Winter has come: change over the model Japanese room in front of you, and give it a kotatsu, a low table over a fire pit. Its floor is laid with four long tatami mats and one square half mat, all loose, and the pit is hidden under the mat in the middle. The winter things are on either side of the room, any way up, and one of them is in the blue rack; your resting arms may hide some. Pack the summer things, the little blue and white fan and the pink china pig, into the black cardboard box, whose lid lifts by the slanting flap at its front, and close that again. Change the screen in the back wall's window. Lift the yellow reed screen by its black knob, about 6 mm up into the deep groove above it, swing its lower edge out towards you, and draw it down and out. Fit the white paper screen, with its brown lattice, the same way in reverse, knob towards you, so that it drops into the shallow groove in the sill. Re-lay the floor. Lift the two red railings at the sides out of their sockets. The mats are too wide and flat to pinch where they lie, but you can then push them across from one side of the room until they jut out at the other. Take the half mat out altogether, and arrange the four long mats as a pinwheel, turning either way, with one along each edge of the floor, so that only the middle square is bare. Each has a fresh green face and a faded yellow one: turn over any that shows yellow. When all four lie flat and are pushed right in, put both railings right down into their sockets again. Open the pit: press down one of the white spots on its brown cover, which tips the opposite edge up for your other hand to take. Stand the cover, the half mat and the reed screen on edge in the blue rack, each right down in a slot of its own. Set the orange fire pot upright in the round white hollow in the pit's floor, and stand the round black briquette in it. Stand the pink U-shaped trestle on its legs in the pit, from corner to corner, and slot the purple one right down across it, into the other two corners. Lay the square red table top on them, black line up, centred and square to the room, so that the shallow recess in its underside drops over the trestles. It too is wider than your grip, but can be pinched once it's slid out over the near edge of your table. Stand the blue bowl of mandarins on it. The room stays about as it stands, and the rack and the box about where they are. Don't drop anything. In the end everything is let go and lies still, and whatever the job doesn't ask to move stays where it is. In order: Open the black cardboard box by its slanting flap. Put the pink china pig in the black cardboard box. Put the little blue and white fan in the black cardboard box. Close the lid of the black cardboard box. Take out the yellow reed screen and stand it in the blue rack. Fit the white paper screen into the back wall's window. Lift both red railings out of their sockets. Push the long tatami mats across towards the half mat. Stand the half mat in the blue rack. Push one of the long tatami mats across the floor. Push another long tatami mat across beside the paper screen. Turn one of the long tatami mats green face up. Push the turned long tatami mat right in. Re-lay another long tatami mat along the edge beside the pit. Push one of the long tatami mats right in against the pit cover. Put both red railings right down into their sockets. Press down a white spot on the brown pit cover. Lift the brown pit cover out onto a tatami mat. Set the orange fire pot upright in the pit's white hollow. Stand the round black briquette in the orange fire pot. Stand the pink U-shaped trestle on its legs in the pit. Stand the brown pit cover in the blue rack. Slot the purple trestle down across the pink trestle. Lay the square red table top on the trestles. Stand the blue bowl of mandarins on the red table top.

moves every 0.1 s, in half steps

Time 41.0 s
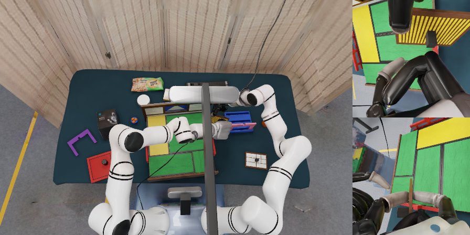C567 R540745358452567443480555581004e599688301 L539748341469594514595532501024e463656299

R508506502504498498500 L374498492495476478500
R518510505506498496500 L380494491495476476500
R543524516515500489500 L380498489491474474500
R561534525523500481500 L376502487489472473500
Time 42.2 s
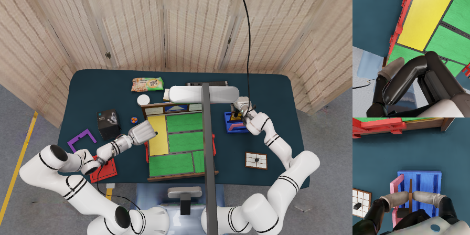C567 R578774373493598483495517598004e611702288 L465749331523597492584484552024e411654281

R522560507510498498500 L385506483493476480500
R508538500 L395504483493480482500
R498512502 L429504487495486486500
R502504500 L454506492498492492500
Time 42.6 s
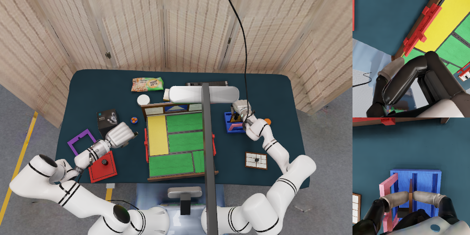C567 R580781374493599486494514599004e611707285 L447750329536593491575477563024e405658276

R504500500 L482502493
L494502496
hold
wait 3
R498504502498502498500
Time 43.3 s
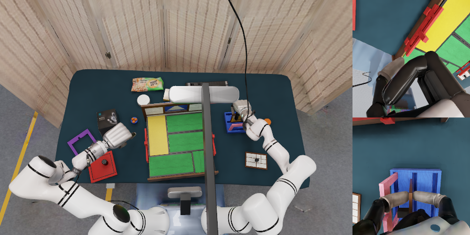C567 R580781374494599485495514599004e611707285 L446750328537593492574477563024e404659276

R498510502
R496512506
R498512508
R496510508
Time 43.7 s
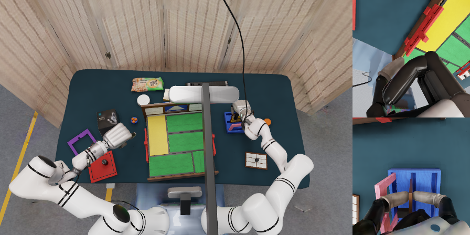C567 R580783374494599485496515599004e610708286 L446750328537593491574477563024e404659276

R496508508
R498514504498500502500
R498520502498500504500
R498526500500500508500
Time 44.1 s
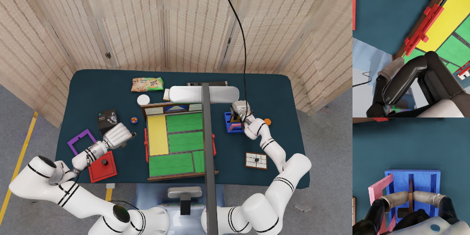C567 R580786375492598484495515599004e609709286 L446750328537593491574477563024e404659276

R498528500500500510500
R502520498
R500508498
hold
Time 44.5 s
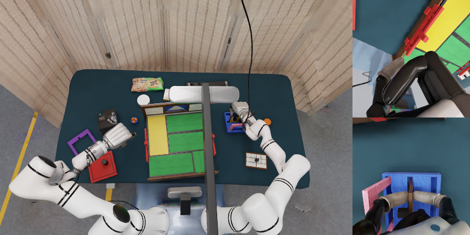C567 R580789375489598484495515599004e608711286 L446750328537593491574477563024e404659276

hold
hold
R498500500500500500534
R500500500500500500534
R500500500500500500518
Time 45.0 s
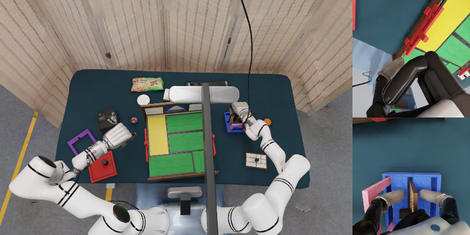C567 R580789375489598484495515599025e608711286 L446750328537593491574477563024e404659276

R500498500500500500505
R500486502
R500474504
R504456500498514498500
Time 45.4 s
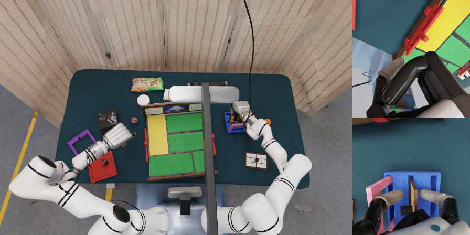C567 R580786375488598484498516599027e609709287 L446750328537593491574477563024e404659276

R508444496494530500500
R516454491492542496500
R523470481490552494500
R521480473490554494500
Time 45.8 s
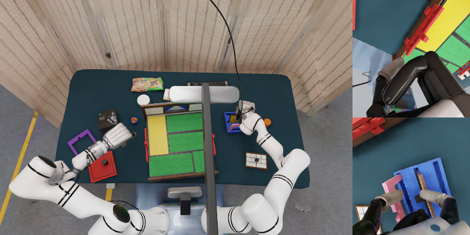C567 R584778372483597482531522592027e605706291 L446750328537593491574477563024e404659276

R521480473492554492500
R523484469494552490500
R525484467494552490500
R528488461497554488500
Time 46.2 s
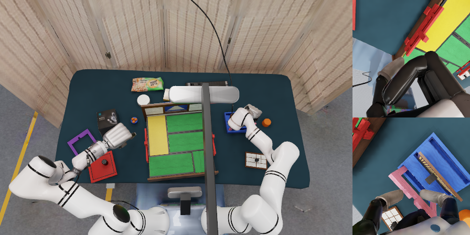C567 R590776365483597486566522571027e597705298 L446750328537593491574477563024e404659276

R526490459501554486500
R530498447503552482500
R535500439507552480500
R537508428513550481500
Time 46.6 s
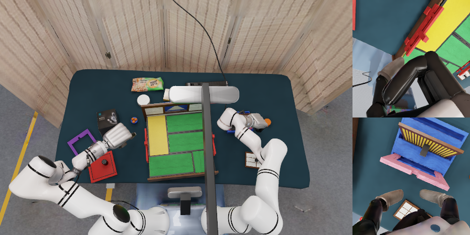C567 R597775354490599497591510540027e590709300 L446750328537593491574477563024e404659276

R540514418519548481500
R542530402525544485500
R545536394531540487500
R543548388532536493500
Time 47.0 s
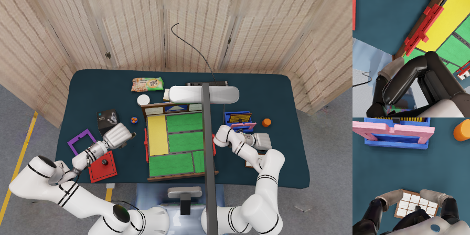C567 R605781335502598522600496508027e592721291 L446750328537593491574477563024e404659276

R539554390536534498500
R535564395528528503500
R530568405524522507500
R514556453516512507500
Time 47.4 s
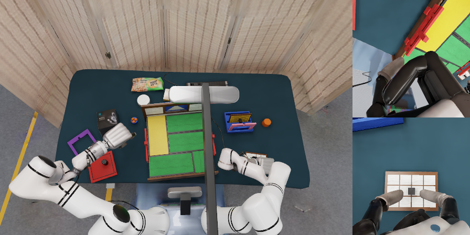C567 R612794316506590542599499487027e600726280 L446750328537593491574477563024e404659276

R504540492
R502518510
R498506502e498496510
Re500494510
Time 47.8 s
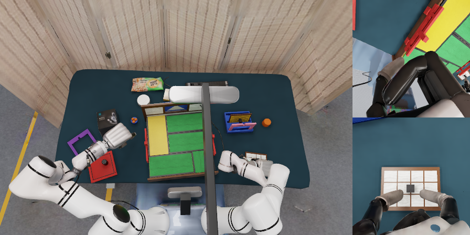C567 R612798315506590543599500487027e600727279 L446750328537593491574477563024e404659276

R500498504
R500498504
R500498504
hold
hold
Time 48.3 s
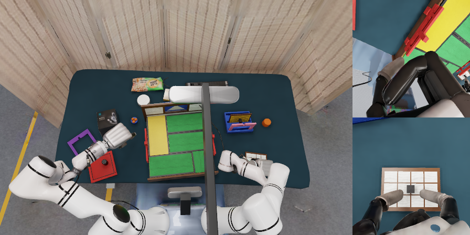C567 R612797316505590543599500487027e600727279 L446750328537593491574477563024e404659276

hold
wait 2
R500508502
R500514504
R500526508
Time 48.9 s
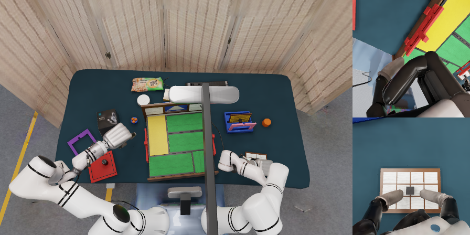C567 R612799316506590543599500487027e599727280 L446750328537593491574477563024e404659276

R499534512
R498528510
R498518506e489496514
R500510502e493494514
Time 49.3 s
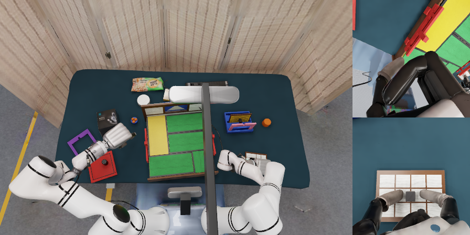C567 R612804318505590543599500487027e597728281 L446750328537593491574477563024e404659276

R500504500
hold
hold
hold
R500500500500502500469
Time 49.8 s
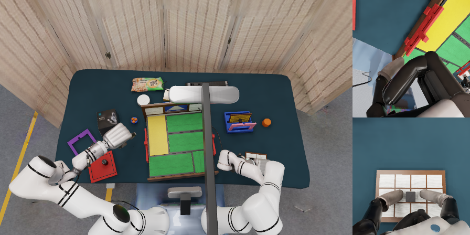C567 R612805318505590543599500487027e597728282 L446750328537593491574477563024e404659276

R500500500500502500469
R498500500500500500492
R498500500500500500492
R500500500500500500492
R500486500
R500472500
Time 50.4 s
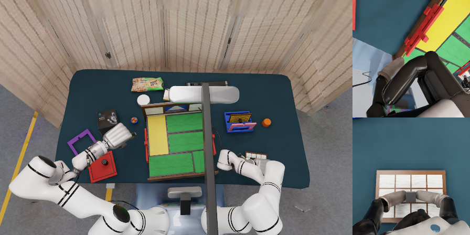C567 R612803318505590543599500487013e597727282 L446750328537593491574477563024e404659276

R501454524511488488492
R500442550519478477492
R495448568523468469492
R493456574528462465492
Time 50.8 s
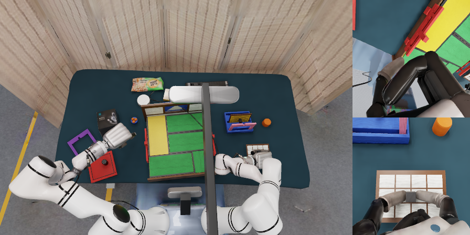C567 R612792329512581557599484503013e595726284 L446750328537593491574477563024e404659276

R491462568526460465492e469506515
R489464564524460465492e472508511
R484466555520458465492
R478466549518458465492
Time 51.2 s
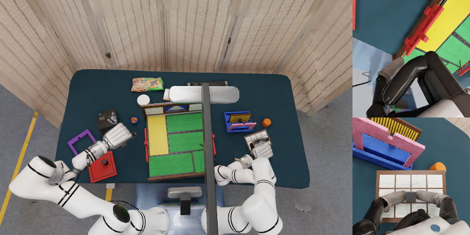C567 R610785341512567573587457525013e589729285 L446750328537593491574477563024e404659276

R470468543518456465492
R464468538515454467492
R457470530513454467492
R453470526513454467492
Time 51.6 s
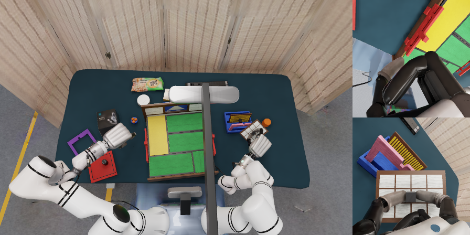C567 R602777349501556583562434544013e587732283 L446750328537593491574477563024e404659276

R439472523511454466492
R431470523511454466492
R417468522511452468492e509504488
R411468522511452468492e510500494
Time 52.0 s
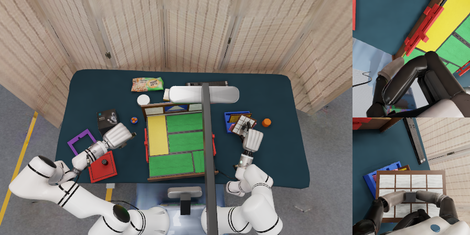C567 R586771354484550585527419553013e586733282 L446750328537593491574477563024e404659276

R401468524511454468492
R393468527511454466492
R393470527511458470492
R405476526511466472492
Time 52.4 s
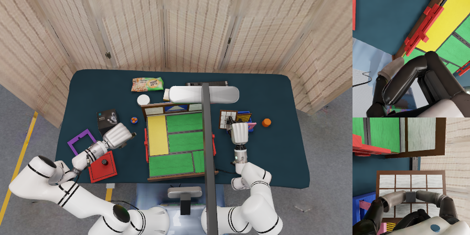C567 R565765360470549582492413549013e585732285 L446750328537593491574477563024e404659276

R431484519509476482492e500492510
R456490510504484490492e508494502
R486496505502494496492
hold
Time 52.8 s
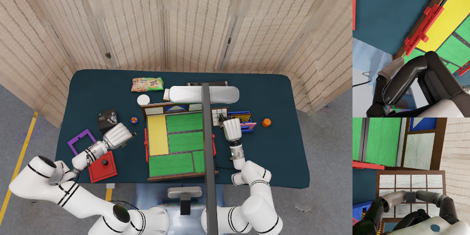C567 R557763362465548580482412544013e584731286 L446750328537593491574477563024e404659276

hold
hold
hold
R494496500500498492492
R484490501501494486492
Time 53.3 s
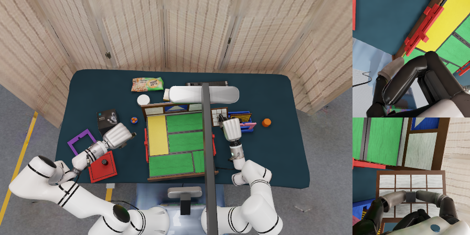C567 R556763362466550580478413545013e584729287 L446750328537593491574477563024e404659276

R460480504503486474492
R442478507506482460492
R428482509508476454492
R422492509506474452492e492442544
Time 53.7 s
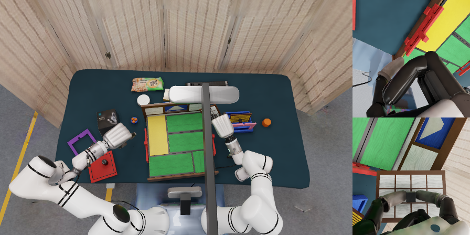C567 R544760363472556578448423536013e583719297 L446750328537593491574477563024e404659276

R420504506506476452492e488444540
R420508506506476452492
R420516506506476450492
R420518508506476450492
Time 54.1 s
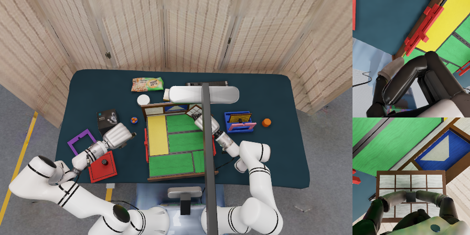C567 R528763365481561577419446522013e577708304 L446750328537593491574477563025e404659276

R422524507506476450492
R424528507506476450492
R424536509506476450492
R424540509506478450492
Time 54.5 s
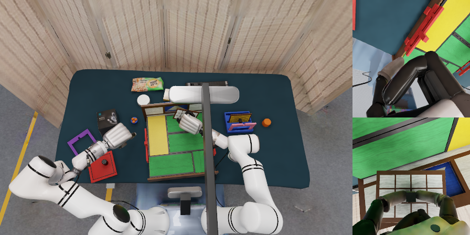C567 R512770366490562577402478505013e564698308 L446750328537593491574477563025e404659276

R433544517506480456492
R439548523504482462492
R465530528503490478492
R485508527502496492492
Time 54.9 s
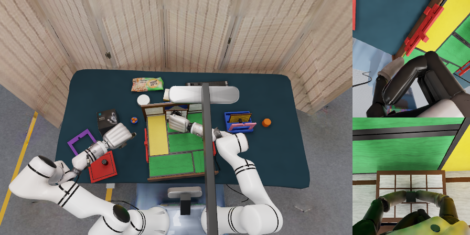C567 R502776371495562578400499495013e554696308 L446750328537593491574477563025e404659276

R499500518
R502502504
hold
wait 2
R502500506
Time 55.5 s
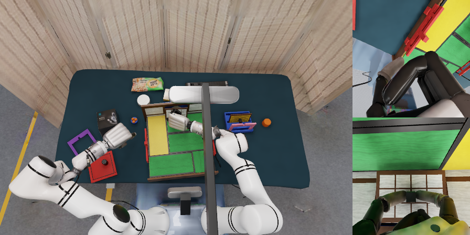C567 R502777372496562578400500495013e554697308 L446750328537593491574477563025e404659276

R502498510
R501498512
R500498510
R498500506
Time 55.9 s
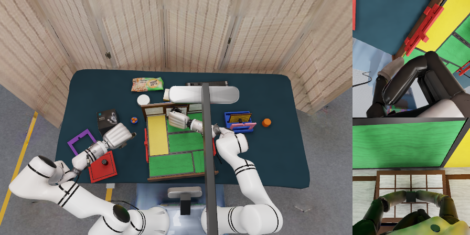C567 R502776375496562579400500495013e555698308 L446750328537593491574477563025e404659276

R496500502
R498500506500496502492
R499500514502492502492
R501494514504492500492
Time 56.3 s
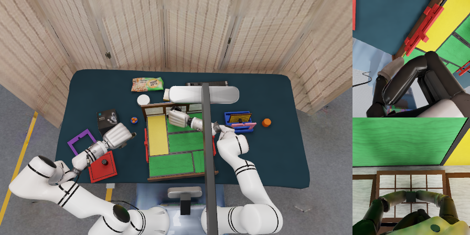C567 R502776377493561579400499492013e556700307 L446750328537593491574477563025e404659276

R502492508504494500492
R500484506506498500492
R500484502508500500492
R496478504508500502492
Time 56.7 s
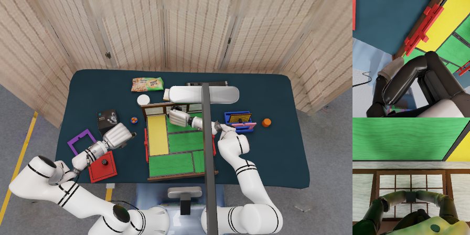C567 R502774377492558581401500490013e557700307 L446750328537593491574477563025e404659276

R498478504508500502492
R498486504512500503492
R498494504514500503492
R498500506518500505492
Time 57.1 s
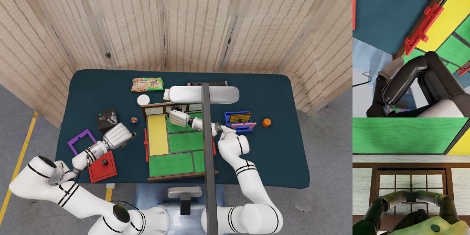C567 R502772378491550586401500489013e557702307 L446750328537593491574477563025e404659276

R498502506524500505492
R498502504520500505492
R498500502516500505492
R498504500510500502492
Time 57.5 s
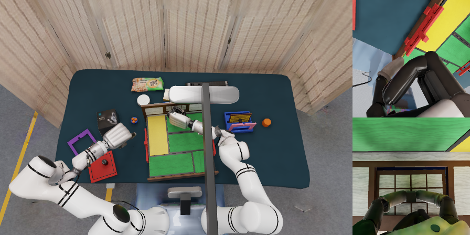C567 R502773379490537592401499489013e559711304 L446750328537593491574477563025e404659276

R498510500
R500512500
R502514500
R502508500
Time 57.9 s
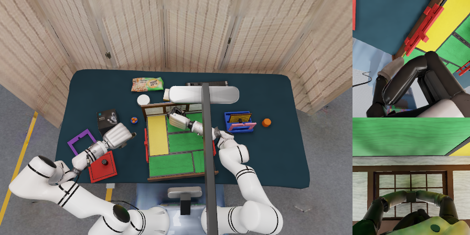C567 R502774379489536593401499489013e560714302 L446750328537593491574477563025e404659276

hold
hold
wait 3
R500502500498500498528 L500500500500500500508
R500502500498500498528 L500500500500500500508
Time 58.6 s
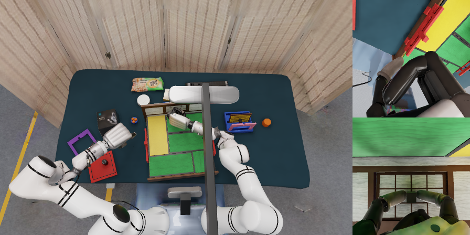C567 R502775379490537592401499490022e560714302 L446750328537593491574477563028e404659276

R500502500500500500515 L500500500500500500505
R496494500502500502505
R501494486 L500504502496496496500
R501490476 L500508502494494490500
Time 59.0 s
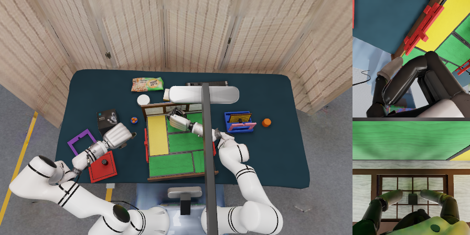C567 R502775377491537592401500490029e560712303 L446751328539591490572476565029e403661276

R508482464489500512500 L502518504487490477500
R518480451481502519500 L504524506482484465500
R528484463471506527500 L504528506480482461500
R533490477462506534500 L506530506478480457500
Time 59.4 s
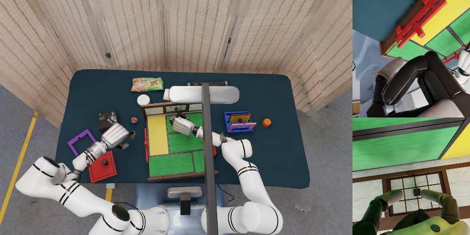C567 R507773369485552584402482494029e562707306 L447755329563576484557469577029e401671278

R543494486462508534500e552504500 L506532506478480457500
R543496484462510534500 L506534506478480457500
R543494484460510534500 L506534506478480459500
R541496482461510532500 L506532506478480459500
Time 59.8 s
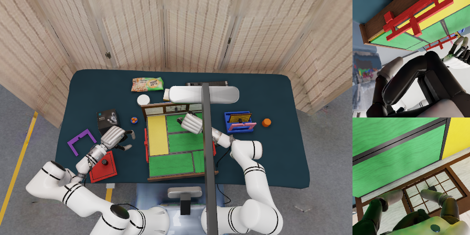C567 R515773365474571566410458509029e572707305 L448762330586549484534470589029e399687278

R543496484461510532500 L506532506478480457500
R543494482461512532500 L506532506478480457500
R543492482461512530500 L506532504476480457500
R541492480461512532500 L506532506476480457500
